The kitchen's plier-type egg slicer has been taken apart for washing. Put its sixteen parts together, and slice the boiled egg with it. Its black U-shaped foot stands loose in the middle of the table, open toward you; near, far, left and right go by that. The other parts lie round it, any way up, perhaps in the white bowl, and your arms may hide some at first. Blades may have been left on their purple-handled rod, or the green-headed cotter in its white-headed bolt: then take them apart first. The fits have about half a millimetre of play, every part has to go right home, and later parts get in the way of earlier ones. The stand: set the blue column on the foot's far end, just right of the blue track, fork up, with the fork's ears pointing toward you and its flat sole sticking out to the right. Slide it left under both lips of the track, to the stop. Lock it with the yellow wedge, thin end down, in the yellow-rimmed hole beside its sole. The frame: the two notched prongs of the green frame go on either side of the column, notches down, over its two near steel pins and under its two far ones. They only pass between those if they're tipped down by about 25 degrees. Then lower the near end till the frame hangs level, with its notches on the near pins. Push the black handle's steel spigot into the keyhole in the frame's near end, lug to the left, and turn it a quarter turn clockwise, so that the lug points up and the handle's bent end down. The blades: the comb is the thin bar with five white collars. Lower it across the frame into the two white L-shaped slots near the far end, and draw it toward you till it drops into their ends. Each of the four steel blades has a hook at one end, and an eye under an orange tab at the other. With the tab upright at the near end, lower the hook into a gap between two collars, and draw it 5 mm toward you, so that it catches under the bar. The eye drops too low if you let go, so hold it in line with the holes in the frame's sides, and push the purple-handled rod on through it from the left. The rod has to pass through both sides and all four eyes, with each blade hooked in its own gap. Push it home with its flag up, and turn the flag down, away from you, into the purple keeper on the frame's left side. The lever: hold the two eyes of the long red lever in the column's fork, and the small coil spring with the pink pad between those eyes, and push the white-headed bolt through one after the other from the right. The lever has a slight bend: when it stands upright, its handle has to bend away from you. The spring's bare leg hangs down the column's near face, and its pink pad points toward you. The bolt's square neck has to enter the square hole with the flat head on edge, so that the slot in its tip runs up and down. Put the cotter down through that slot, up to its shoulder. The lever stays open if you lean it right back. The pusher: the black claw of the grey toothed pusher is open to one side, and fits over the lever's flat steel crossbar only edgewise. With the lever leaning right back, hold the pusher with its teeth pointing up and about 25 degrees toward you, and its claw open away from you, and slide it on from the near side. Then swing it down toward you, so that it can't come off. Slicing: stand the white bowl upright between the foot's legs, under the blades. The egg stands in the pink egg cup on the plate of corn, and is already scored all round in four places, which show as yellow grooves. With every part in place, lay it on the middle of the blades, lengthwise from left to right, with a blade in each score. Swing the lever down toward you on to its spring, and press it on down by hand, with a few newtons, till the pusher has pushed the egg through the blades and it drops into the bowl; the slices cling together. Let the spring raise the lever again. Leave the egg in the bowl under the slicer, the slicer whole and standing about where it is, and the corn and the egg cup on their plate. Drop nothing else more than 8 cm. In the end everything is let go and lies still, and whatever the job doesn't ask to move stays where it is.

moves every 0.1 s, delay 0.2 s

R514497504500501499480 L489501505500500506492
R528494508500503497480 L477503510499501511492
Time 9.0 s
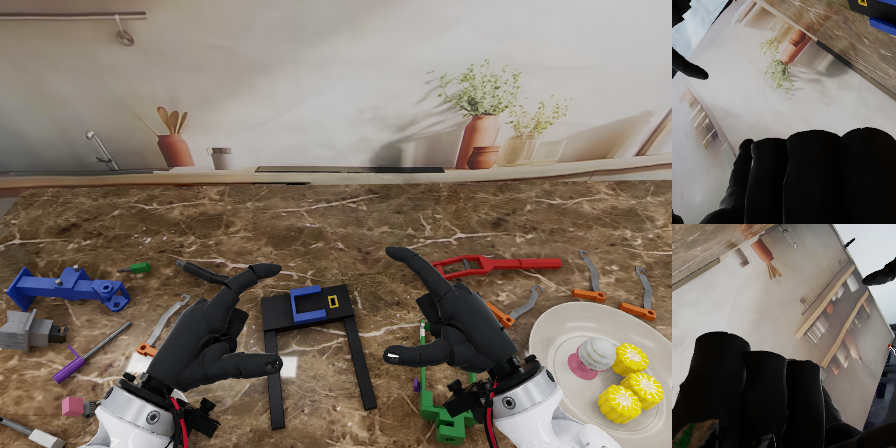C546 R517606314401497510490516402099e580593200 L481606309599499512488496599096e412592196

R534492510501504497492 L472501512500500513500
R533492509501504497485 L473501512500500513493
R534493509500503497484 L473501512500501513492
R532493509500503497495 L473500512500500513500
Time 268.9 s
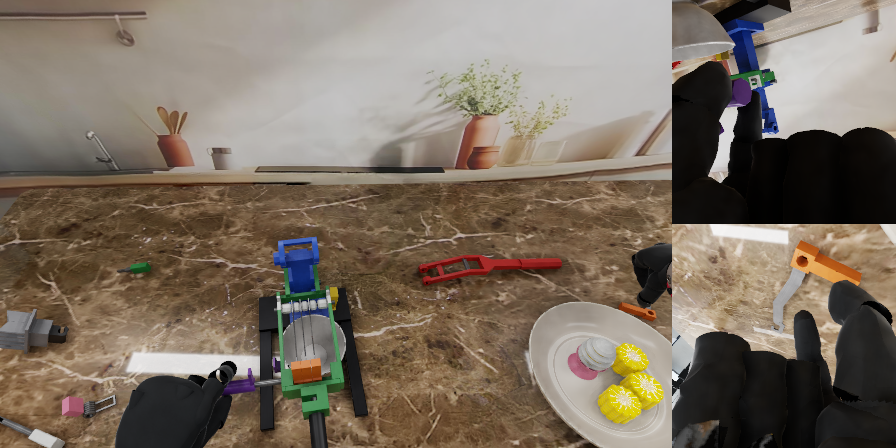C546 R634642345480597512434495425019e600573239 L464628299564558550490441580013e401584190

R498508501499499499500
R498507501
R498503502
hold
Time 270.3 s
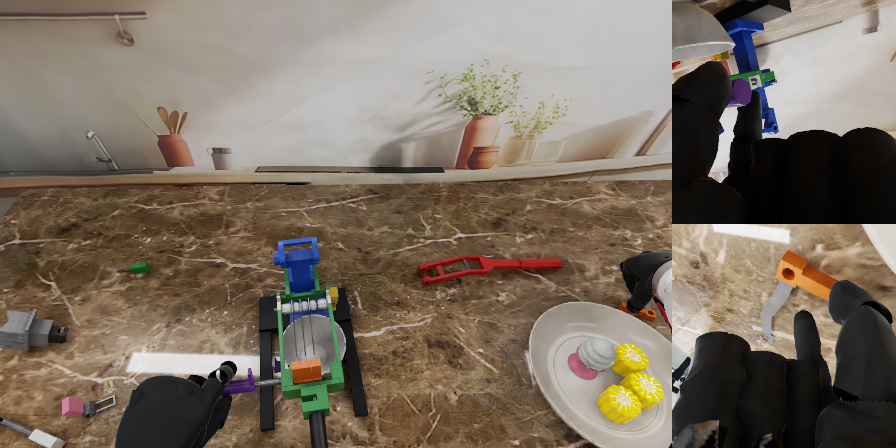C546 R633648346481598510435496424019e597574242 L464628299564558550490441580013e401584190

R500505501
R500506500
R500505500
R500503500
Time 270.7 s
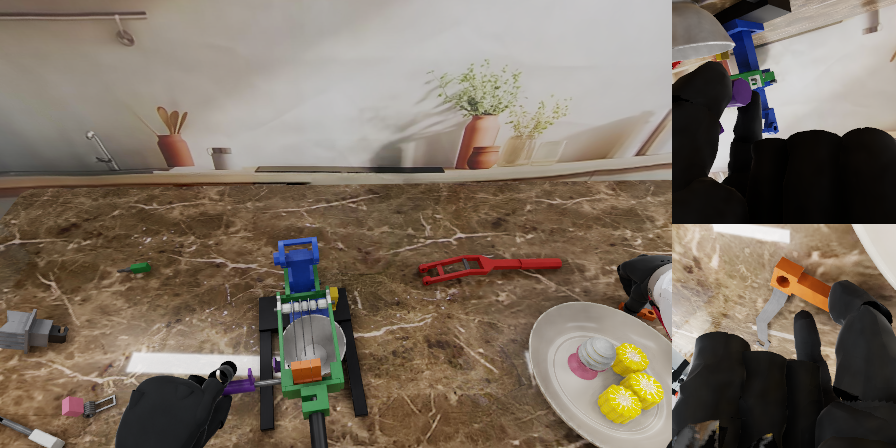C546 R633650346482598510436496424019e596574243 L464628299564558550490441580013e401584190

hold
hold
hold
R497501500500500500490
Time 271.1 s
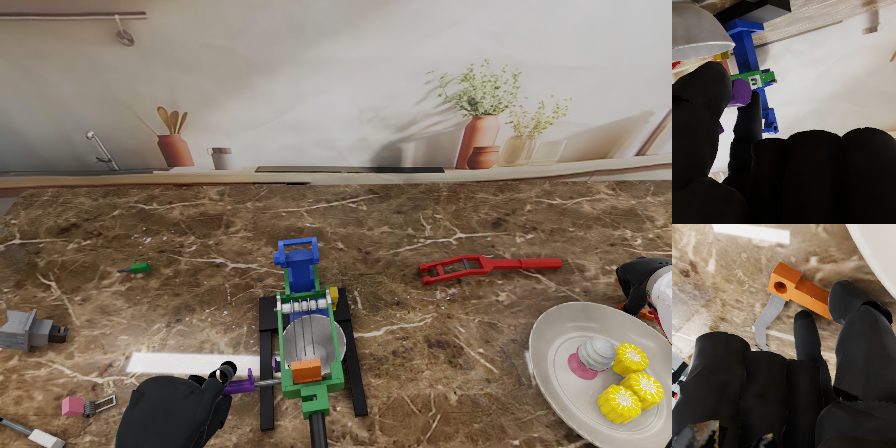C546 R633651345482598510436496424019e596574244 L464628299564558550490441580013e401584190

R496503500500500500490
R496503500500500500485
R498503499500501500490
R500502499500501500495
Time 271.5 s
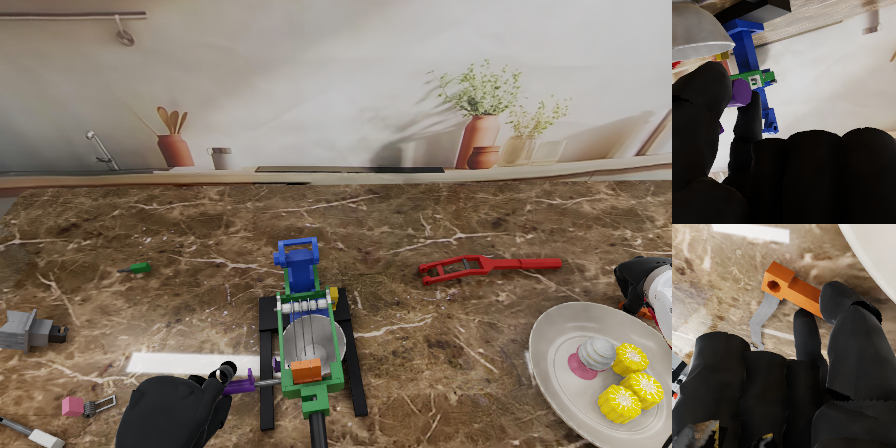C546 R632652346481598511436496424010e595575244 L464628299564558550490441580013e401584190

R500502499499500500495
R500502498499500500495
R499502498
R499502498
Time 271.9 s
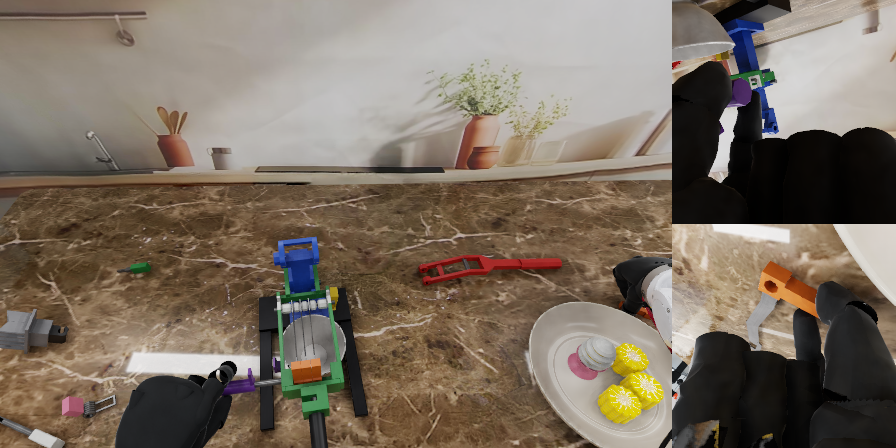C546 R632652346482598511435496424009e595575244 L464628299564558550490441580013e401584190

R500502498
R500502498
R500502498
R500502498
R500502498
R500502498
R500502498
hold
R500487500
R500473501
R494458504502499502495
R485454502503498505495
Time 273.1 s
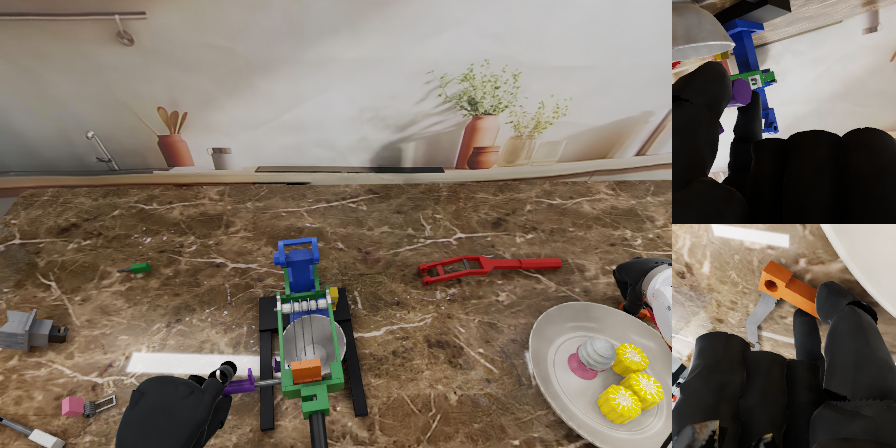C546 R632650345482598509435494424009e597574242 L464628299564558550490441580013e401584190

R473456496503497509495
R465458492503496511495
R460461490504495513495
R459463489504495514495
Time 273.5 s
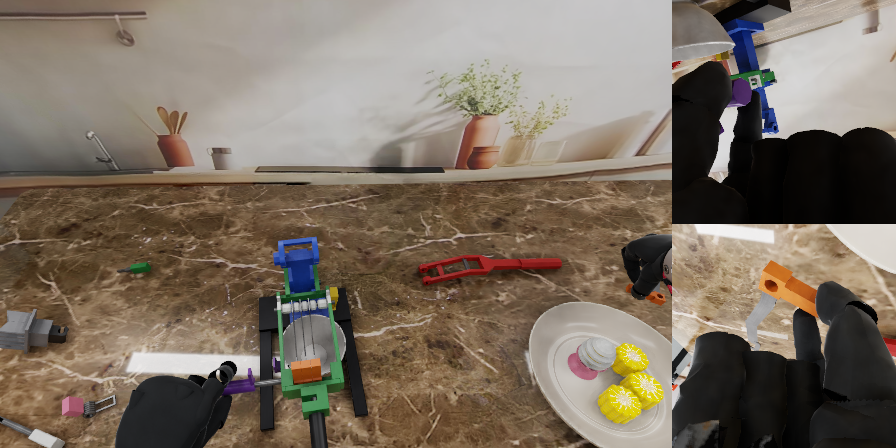C546 R624634344471595510438489422009e604572234 L464628299564558550490441580013e401584190

R464473489503496512495
R468480491503497510495
R469484491502497510495
R482489495502498506495
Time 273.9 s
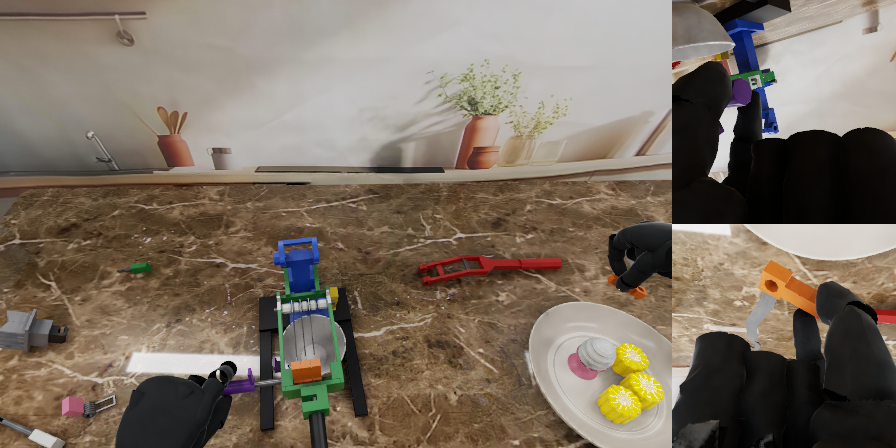C546 R607622339453588511445481418009e608571226 L464628299564558550490441580013e401584190

R482491495502498506495
R473490493502497510495e503499491
R467488491502497511495e502500490
R482492495502498506496
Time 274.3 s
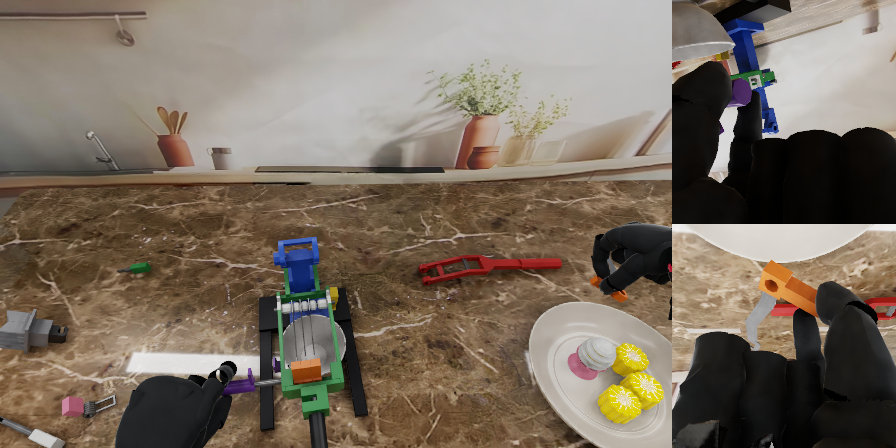C546 R597618336443581511451476416009e608571222 L464628299564558550490441580013e401584190

R481493495502498506496
R472491493502498510496
R465489491503497512496
R481492495502498507496
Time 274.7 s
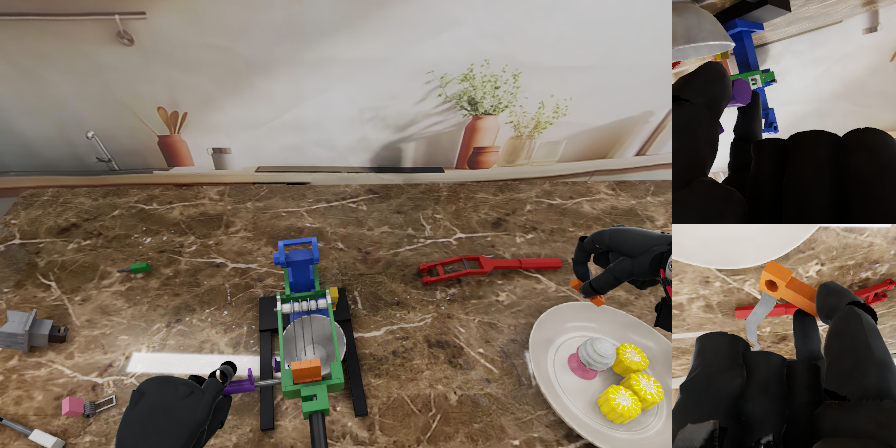C546 R587616333433574510457472414009e608572218 L464628299564558550490441580013e401584190

R481493495502498506496
R472490493502497509496
R465490491502496512496
R480493495502498507496
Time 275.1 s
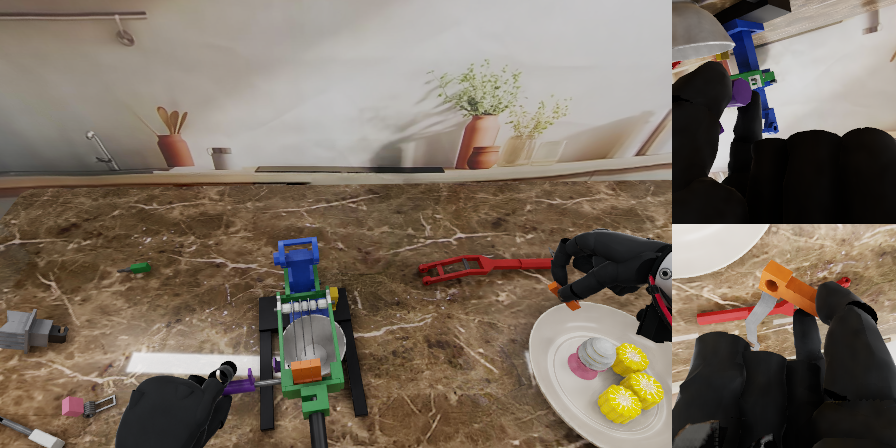C546 R577613330424564509464469412009e607574215 L464628299564558550490441580013e401584190

R480493495502498507496
R473490493502498510496
R466489491503497511496
R480492495502498506496
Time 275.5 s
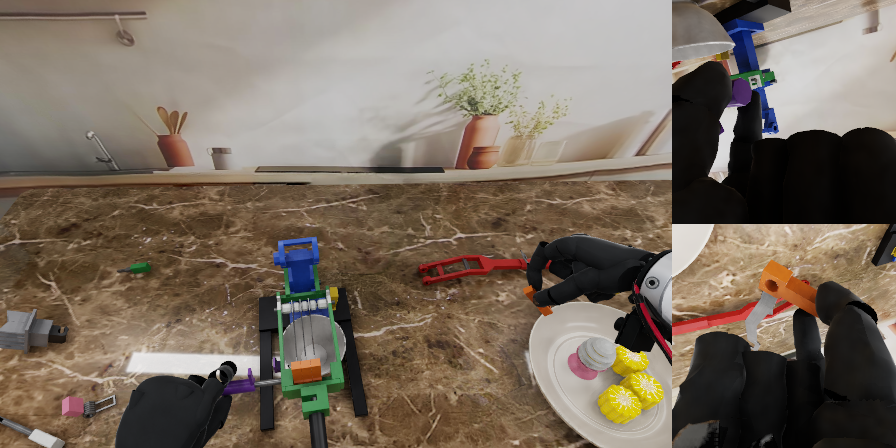C546 R566611326416554506471466410009e604577213 L464628299564558550490441580013e401584190

R480493495502498507496
R472491493502497510496
R465490491502497512496
R479493495502498507496
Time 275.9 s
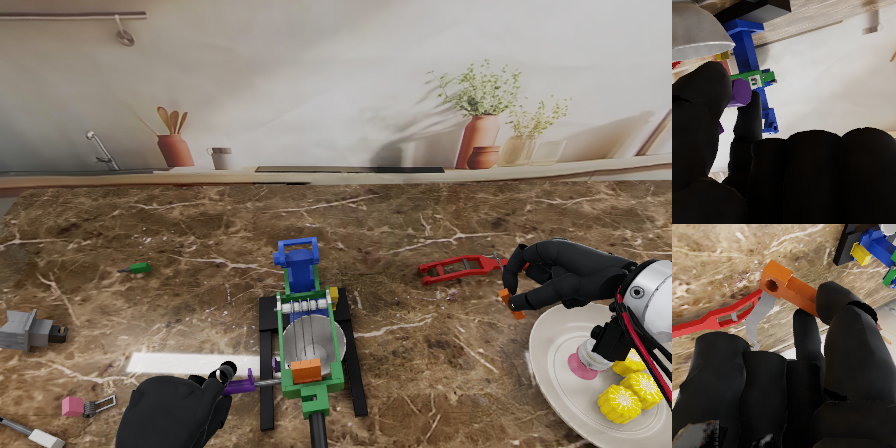C546 R555608323410543504479465409009e601580210 L464628299564558550490441580013e401584190

R479493494502498507496
R472490493502497510496
R465490490502496512496
R480494494502498507496
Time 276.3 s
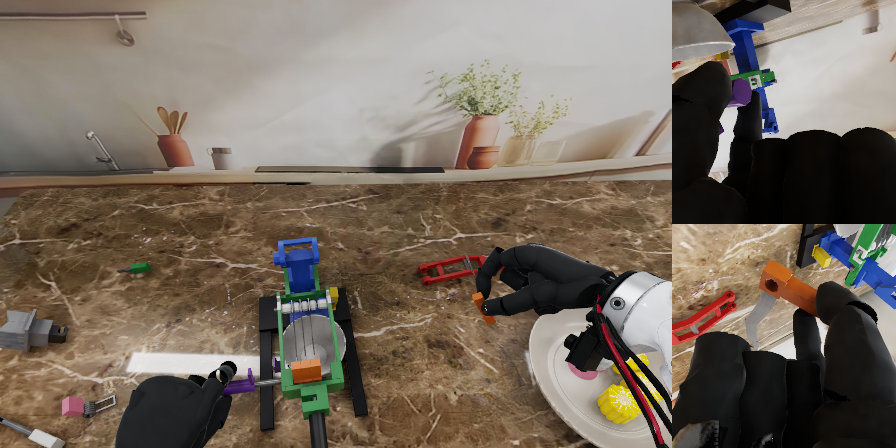C546 R545606320405532502486465407009e598583208 L464628299564558550490441580013e401584190

R479494494502498507496e496503497
R472491493502498510496e492505497
R464491489502496512496
R478494494501498507496
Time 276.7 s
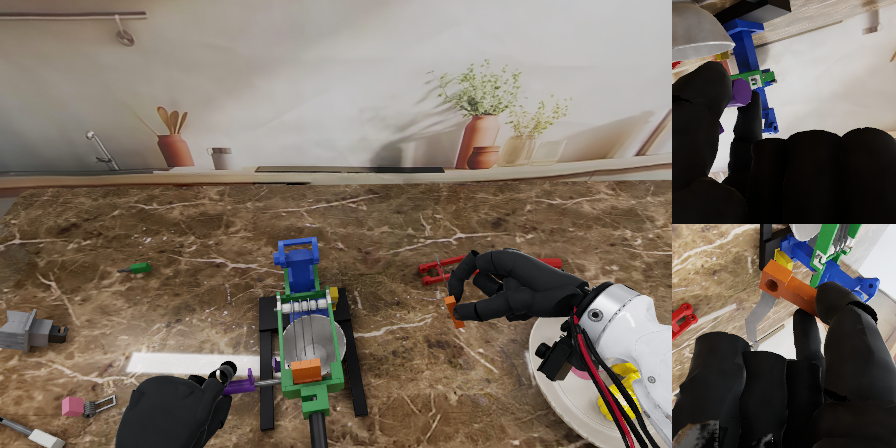C546 R535603317402519499494466406008e594586207 L464628299564558550490441580013e401584190

R479498494501498507496
R472500493502497510496
R464503489502497512496
R466507490501497512496
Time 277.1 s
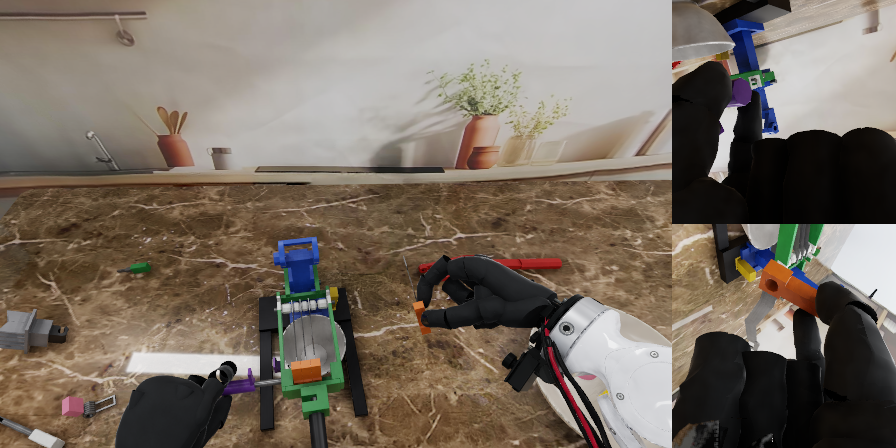C546 R524602314400507495502467406008e589589205 L464628299564558550490441580013e401584190

R467511490501497511496
R470512492501497510496
R480508495501498507496
R485508497501499505496
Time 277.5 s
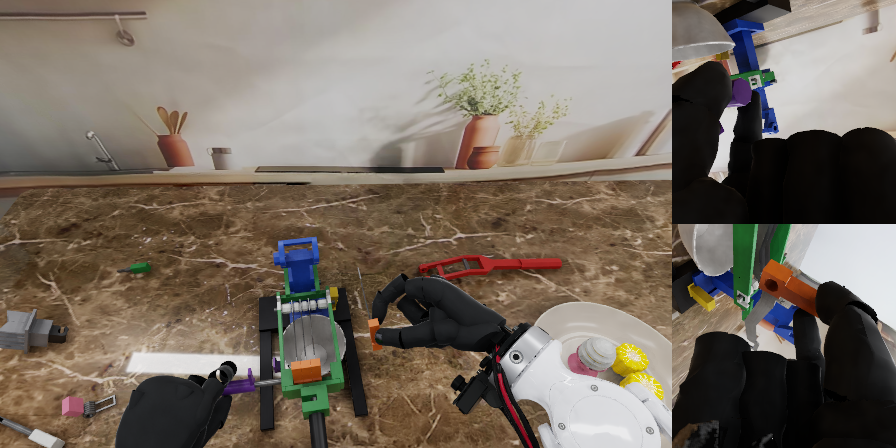C546 R510605310401491490512470405008e582593204 L464628299564558550490441580013e401584190

R485508498501499505496
R484508497501499505496
R488506499501499504496
R491504499
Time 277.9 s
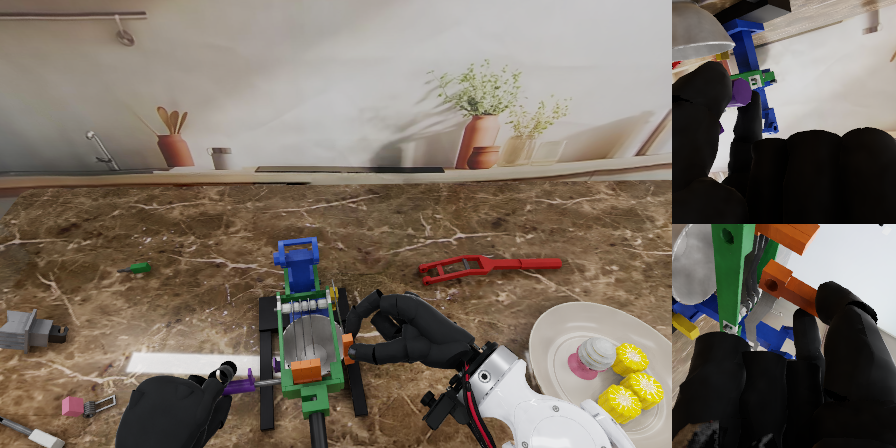C546 R503609307402483488517472405008e577595204 L464628299564558550490441580013e401584190

R493503500501500502496
R494502501
R495504502
R496503502
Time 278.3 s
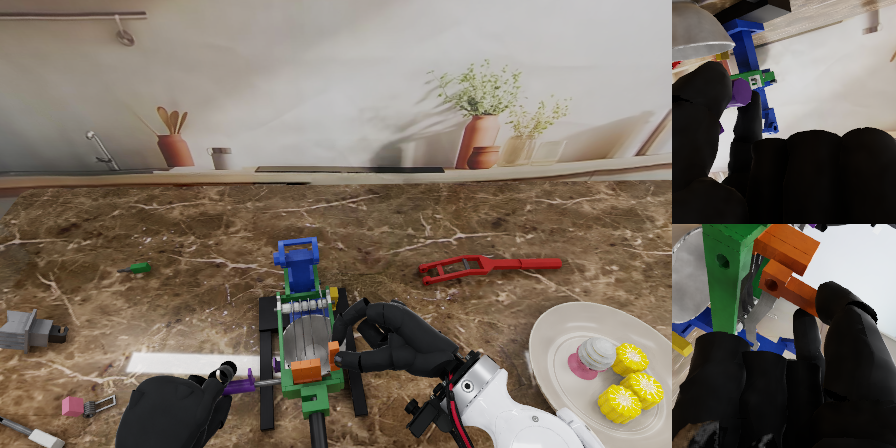C546 R499611306403479487519473405008e574596204 L464628299564558550490441580013e401584190

R496503501
R496502502
R498500502
R500498502
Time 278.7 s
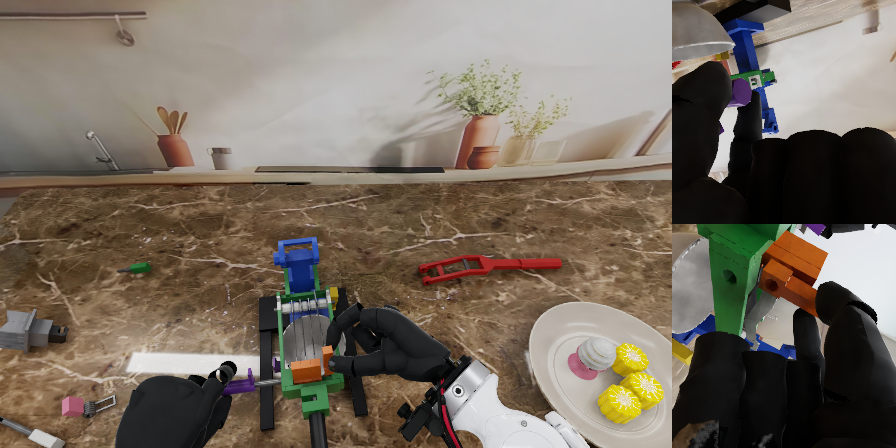C546 R497614306403479487519473405008e573596204 L464628299564558550490441580013e401584190

R501498502
R501498502
R501498503
R501498503
R501498502
R501498502
R501498502
R501498502
R501498502
R501498502
R500498502
R500498502
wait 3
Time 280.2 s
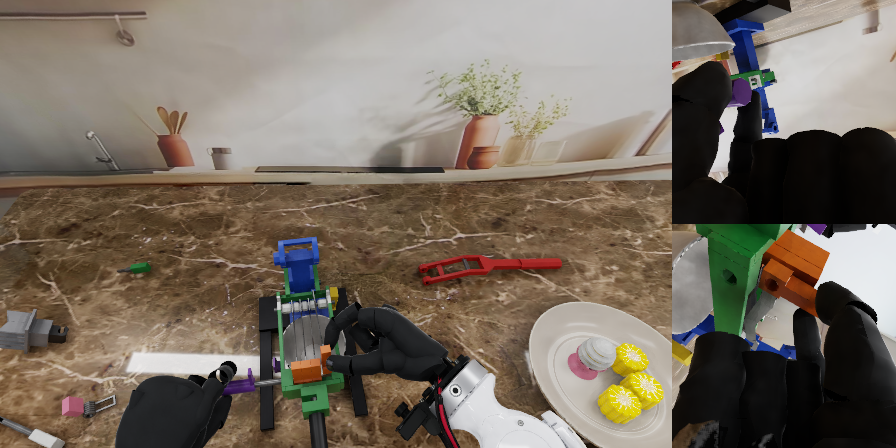C546 R497614306403479487519474405008e572596204 L464628299564558550490441580013e401584190

R499500500503503500496
R499501499506505500496
R498501496503503500496
R499502497
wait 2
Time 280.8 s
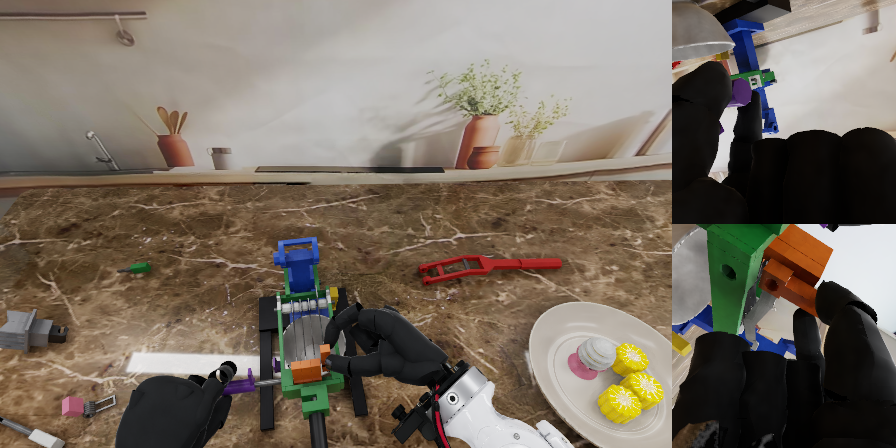C546 R497613306402480490514479403008e571596203 L464628299564558550490441580013e401584190

hold
hold
R499501498
R499501498
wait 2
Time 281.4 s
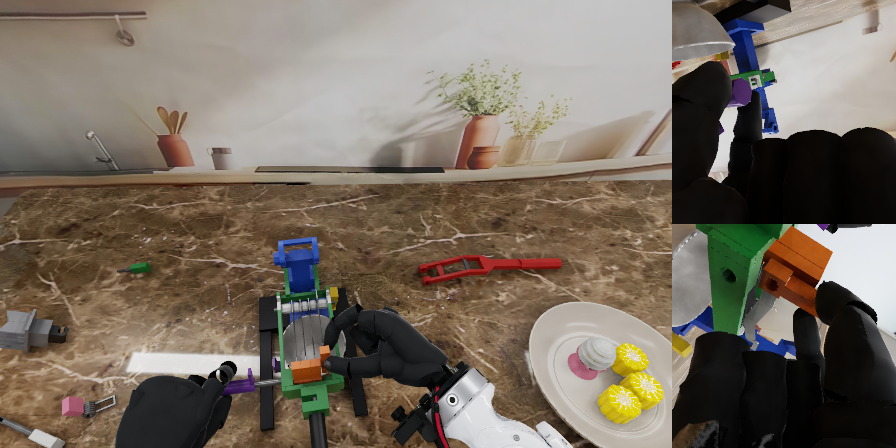C546 R496614306402480490514479403008e571596202 L464628299564558550490441580013e401584190

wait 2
R500502500
R500505500
R500507500
R500507500
R501506501
